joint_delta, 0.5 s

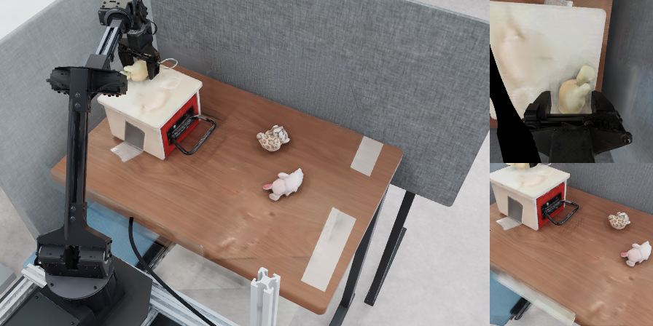R joints 29 46 -43 0 87 24, 406 224 126, -1 0 -100, -8 100 0, 52. Camera -207 -427 835, 55 35 -76, 54 -84 0

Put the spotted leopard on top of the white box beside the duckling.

R451462471500569454501
